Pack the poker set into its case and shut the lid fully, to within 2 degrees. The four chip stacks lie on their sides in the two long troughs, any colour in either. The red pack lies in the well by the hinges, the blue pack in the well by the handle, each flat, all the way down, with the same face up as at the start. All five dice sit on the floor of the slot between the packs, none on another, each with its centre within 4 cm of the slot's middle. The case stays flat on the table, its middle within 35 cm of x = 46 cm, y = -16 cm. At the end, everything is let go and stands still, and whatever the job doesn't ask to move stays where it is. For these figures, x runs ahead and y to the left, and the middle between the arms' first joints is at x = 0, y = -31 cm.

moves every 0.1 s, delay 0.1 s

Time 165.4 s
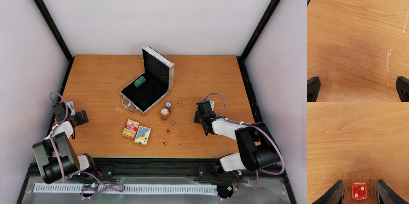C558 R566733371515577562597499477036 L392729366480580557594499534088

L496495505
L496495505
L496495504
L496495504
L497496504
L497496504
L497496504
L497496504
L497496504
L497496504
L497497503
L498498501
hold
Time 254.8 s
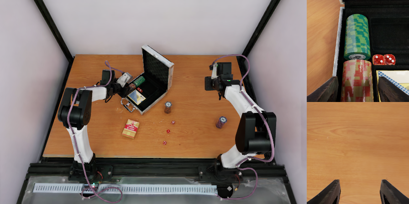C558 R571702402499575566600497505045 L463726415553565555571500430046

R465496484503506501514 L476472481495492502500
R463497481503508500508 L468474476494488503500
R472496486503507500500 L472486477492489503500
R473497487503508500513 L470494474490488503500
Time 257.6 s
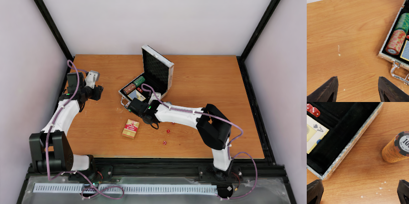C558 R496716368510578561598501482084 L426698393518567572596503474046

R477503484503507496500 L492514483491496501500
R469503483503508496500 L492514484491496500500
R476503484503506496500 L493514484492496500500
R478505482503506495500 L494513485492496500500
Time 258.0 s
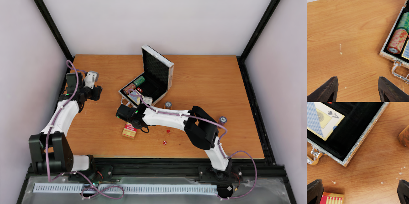C558 R486719363512579560598502478084 L425698392516568572597503475046

R481505482503506494500 L495513485492497500500
R476503484503506495500 L495512486492497500500
R479504483503505495500 L495513486492497500500
R487505483503504493500 L495513486492497500500
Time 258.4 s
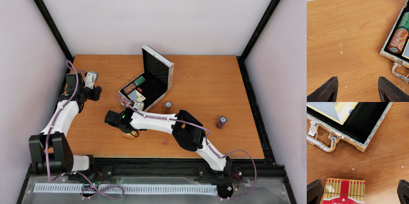C558 R476722359514579559596502474084 L424699392516568572597503475046

R493504487503504493500 L495512486492497500500
R494503490503503494500 L495512486492497500500
R497503491503503494500 L495512486492497500500
R498502491504502494500 L495512486492497500500
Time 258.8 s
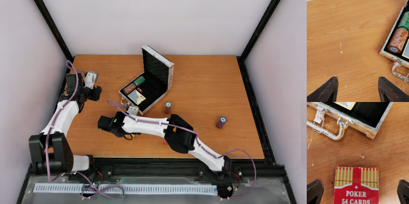C558 R470724356517580558595502470084 L424699392516568571597503475046

R498501492504501494500 L495512486492497500500
R498500492504501494500 L495511487493497500500
R497500493504501495500 L497509490494498500500
R497500493504501495500 L499507493496499500500
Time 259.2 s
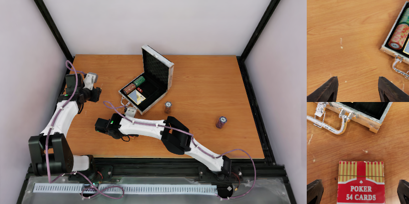C558 R468726354518580558595501468084 L424700390515571569597502477046

R501499493503500494500 L500506496
R503498494503500494500 L500505497
R505497495503499494500 L500504497
R504497496504499495500 L500504497
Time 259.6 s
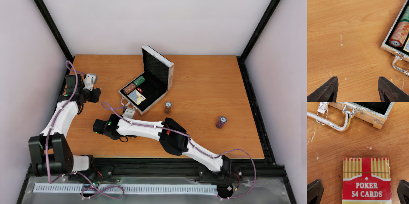C558 R466727354518580558595502467084 L423701389514572568597502478046

R504497496504499495500 L500504497
R504497496503499495500 L500504497
R505497495503499494500 L500504497
R505497495503499494500 L500504497
R504497496503499494500 L500503498
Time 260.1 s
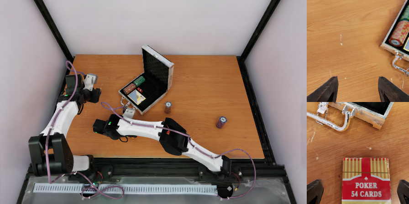C558 R466727354519580558594502467084 L423701389514572568597502478046

R504497496504499495500
R503497496504499495500
R504498496504499495500
R505498496503499494500
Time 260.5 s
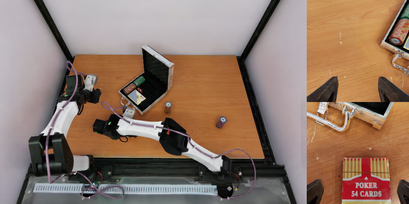C558 R466726354519580557594501467084 L423702388514573567597501478046

R505498495503499494500
R505498495503499494500
R504498496504499495500
R504498496504499495500
R504498496504499495500
R505498495503499494500
R505498495503499494500
R505498495503499494500
R504497496504499495500
R504498496504499495500
R503498497503499495500
R504498498503499496500
R504498499503499496500
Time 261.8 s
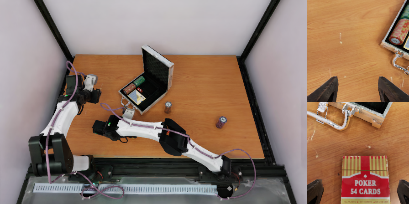C558 R466726353519579558595501468084 L423702388514573567597501478046

R503497499503499496500
R504497499503499496500
R505502498503500496500
R505506498503500496500
R505506498503500496500
R506509497503500495500
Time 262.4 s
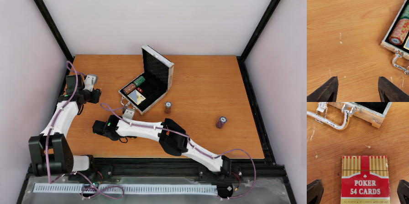C558 R466727353519579558595501467084 L423702388514573567597501478046

R505511498503500496500
R505513498503499496500
R504514498503499496500
R502513498503499497500
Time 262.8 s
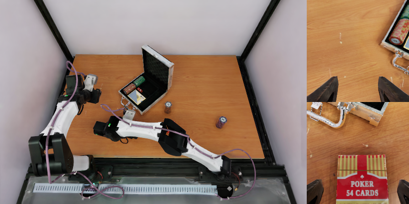C558 R468729353521579557594499467084 L423702388514573567597501478046

R500510499504499498500
R501509499504499497500
R502508498503499497500
R502506499503499497500
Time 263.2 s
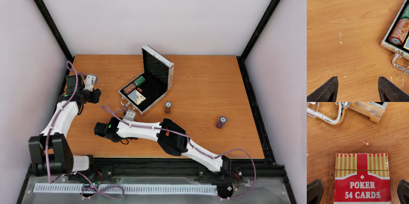C558 R467731353521579557594500467084 L423702388514573567597501478046

R503504499503499497500
R503504498503499496500
R504504498503499496500
R503503498503499496500
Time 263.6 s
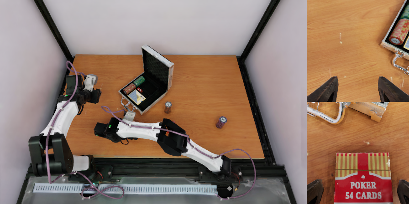C558 R467732353520579558594500467084 L423702388514573567597501478046

R503503499503499496500
R503503498503499496500
R503503498503499496500
R503502498503499496500
R503502499503499496500
R503502498503499496500
R503502498503499496500
R503502498503499497500
R503502499503499497500
R503502498503499496500
R503502499503499496500
R503501499503499497500
R503501499503499497500
R503501499503499497500
R503502498503499496500
R503502498503499497500
R503502499503499497500
R503502499503500497500
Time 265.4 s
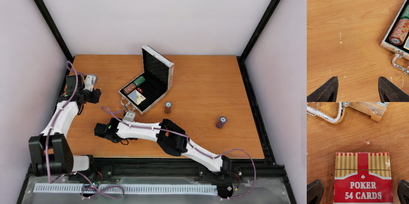C558 R467732352521579558594499467084 L423702388514573567597501478046

R502501500503500497500
R502500500502500498500
R502500499502500498500
R502499499502499498500
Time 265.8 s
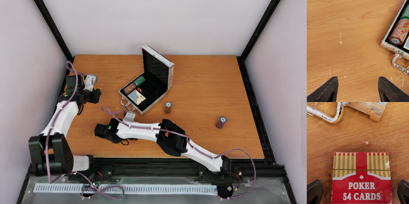C558 R468732352521578558594499467084 L423702388514573567597501478046

R501499499502499498500
R501500499502499498470
R502500499502500498470
R502499499502499498481
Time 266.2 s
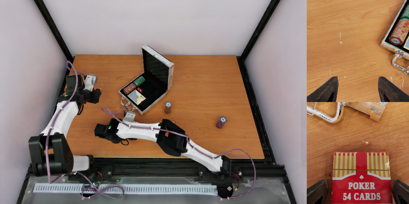C558 R468732353521578558594499467070 L423702388514573567597501478046

R502500499502499498490
R501500499502499498490
R501499499502499498490
R500483500502497497490
R499467502502495497490
R491452512501487496490
R483440523501480495490
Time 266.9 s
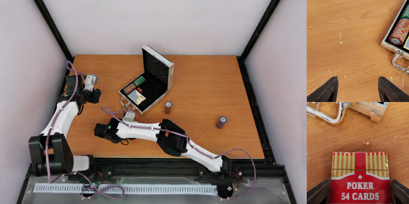C558 R467730353521578559595499469065 L423702388514573567597501478046

R487444535501477494490
R497454543501476493490
R509471546500479490490
R513472548500480493490
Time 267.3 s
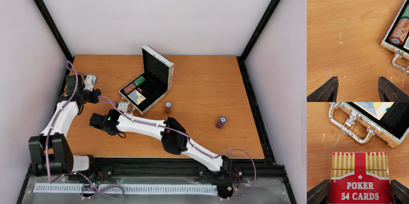C558 R462720360513578561599493488065 L423702388514573567597501478046

R510463547501479499490
R508459542501478502490
R507456542502477504490
R506457545503477505490
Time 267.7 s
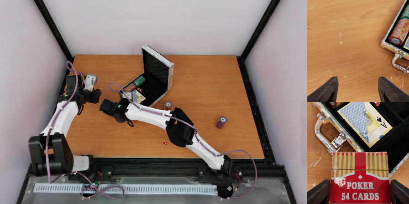C558 R470719373511580560598483505065 L423702388514573567597501478046

R507463543503478505490
R509466544503477504490
R510466544503477504490
R508465543503477504490
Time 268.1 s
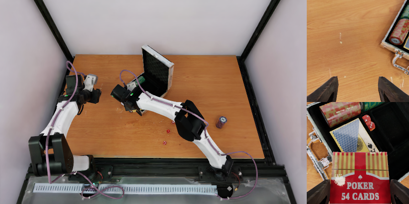C558 R476716385502581558596481523065 L423702388514573567597501478046

R509463544504477505490
R509463544504476505490
R509463541504476505490
R510465542505476505490
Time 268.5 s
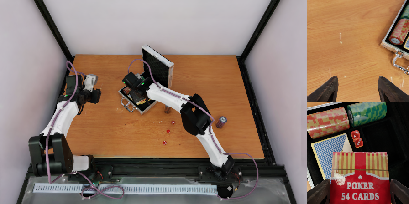C558 R483716397495584554589480540065 L423702388514573567597501478046

R508465540505477506490
R503464538506478507490
R498464533507481508490
R493471528508483508490
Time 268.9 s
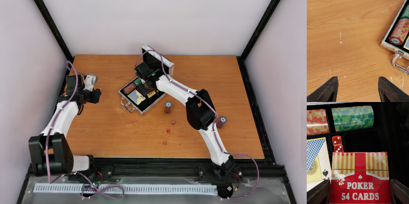C558 R491715407487586550581480555065 L423702388514573567597501478046

R491482522507485506490
R490488519506486506490
R491490519506489506490
R492492519505490506490
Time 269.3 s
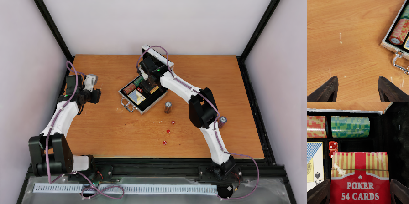C558 R492713411481585548574481564065 L423702388514573567597501478046

R493493519505492506490
R493493518505492506490
R493491518506493506490
R492489518506493506490
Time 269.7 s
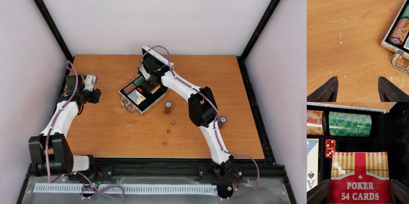C558 R493716412479586546570481568065 L423702388514573567597501478046

R491487516506495506490
R491487515506496506490
R490485514506497507490
R490482514506497507490
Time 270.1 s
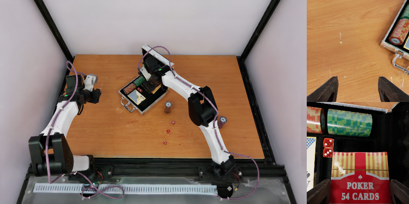C558 R493718413478586545568481570065 L423702388514573567597501478046

R490482514506498507490
R491482514506498507490
R491482514506498507490
R491482514506498507490
R491482514506498507490
R491482514506498507490
R492483514506498507490
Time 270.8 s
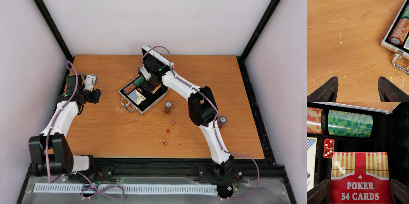C558 R493717413477586545568481571065 L423702388514573567597501478046

R493485511505499505490
R495491507504499503490
R496494503
R497496501
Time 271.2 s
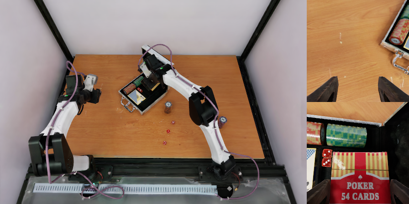C558 R492715416473583549568481571065 L423702388514573567597501478046

R497496501
R497497500
R498497500
R498497500
R498497500
R498497500
R498497500
R498497500
R498498499
R498498499
R499502500500501501490
R500506500499502500490
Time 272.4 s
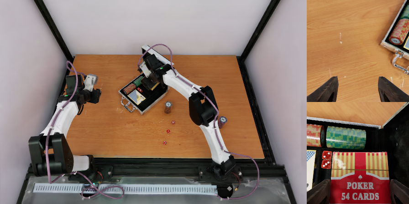C558 R491714417472582549568481571065 L423702388514573567597501478046

R500511500
R501516500
R500520500
R501522499
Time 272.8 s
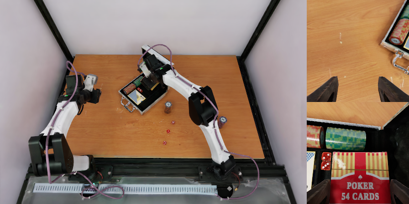C558 R491715417472582550568480571065 L423702388514573567597501478046

R502523497
R502523496
R502522496
R502519497
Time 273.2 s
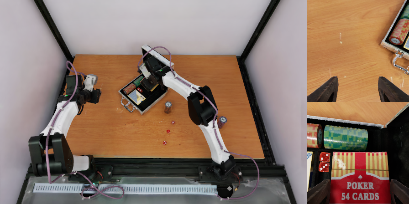C558 R491718418472582550568480571065 L423702388514573567597501478046

R502519497
R502520496
R502518496
R503517496498502499490
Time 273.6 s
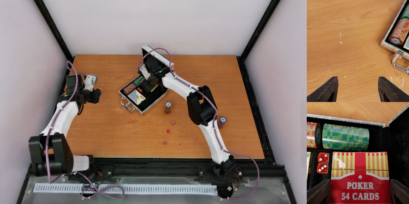C558 R490720418472582550568480570065 L423702388514573567597501478046

R502514496
R503512496
R503512495498502499490
R503512495497502499490
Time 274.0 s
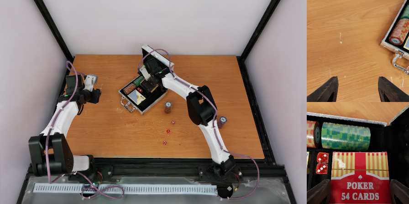C558 R490721418471581551568480570065 L423702388514573567597501478046

R503512495497502499490
R503511495497502499490
R503511495497502499490
R503511495497502499490
R503511495497502499490
R503511495497501499490
R503510496
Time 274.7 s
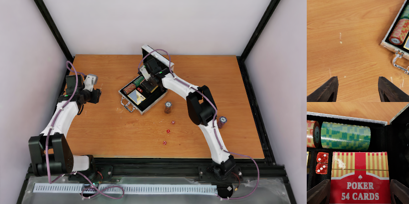C558 R491722418472582550569481570066 L423702388514573567597501478046

R502507497
R501503498
R501502498
R501501498
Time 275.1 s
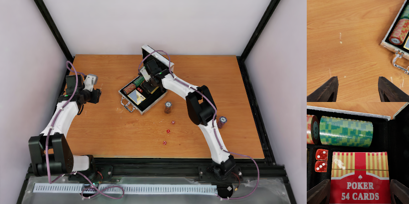C558 R491724417472583549569481570066 L423702388514573567597501478046

R501501498
R501501498
hold
hold
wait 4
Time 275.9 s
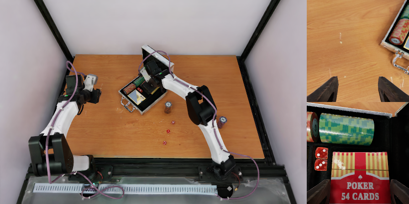C558 R491724417473583549569482570066 L423702388514573567597501478046

R500498500
R499498500
R494498499501501500490
R489499499501502501490
R485499498
R482499500
R483500500502501503490
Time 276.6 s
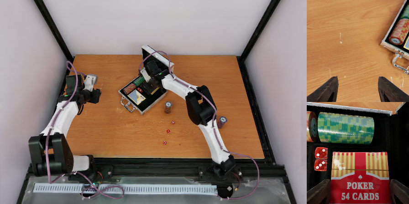C558 R491725417473583548571483569066 L423702388514573567597501478046

R485499501502500507490
R490501500501499510490
R491503500500499512490
R492504496498498514490
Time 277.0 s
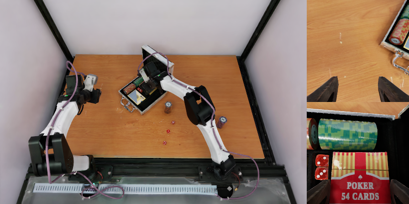C558 R489727418471581550572484567066 L423702388514573567597501478046

R491501496497498515490
R493500496498498512490
R495499496498498508490
R498499497499498505490
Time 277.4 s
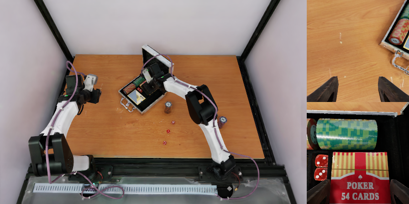C558 R489729418462579548573494568065 L423702388514573567597501478046

R501498498500498503490
R500498497
R498498496
R498498496
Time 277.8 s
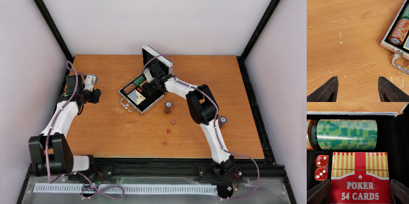C558 R489729418459578548573496568065 L423702388514573567597501478046

R498498496
R498498496
R498498496
R498498496
R498498496
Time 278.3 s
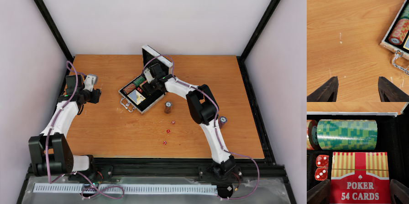C558 R489729418459577548573496568065 L423702388514573567597501478046

R499498497
R500498497
R500498498
R500498498
R500498498
R500498498
R500498498
R500498498
R500498498
R501498498
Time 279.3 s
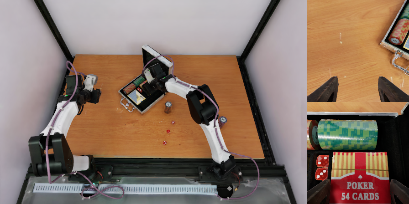C558 R489729418459577548573496568065 L423702388514573567597501478046

R501498498
R501498498
R501498498
R501498498
R501499498
R500499498
hold
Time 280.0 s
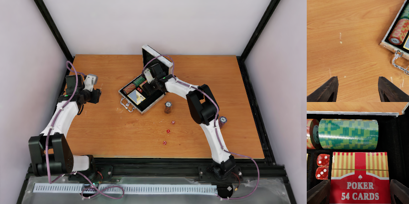C558 R489729418458577548572496569065 L423702388514573567597501478046

hold
R501499499499500500514
R501499499499500500507
R501499499499500500505
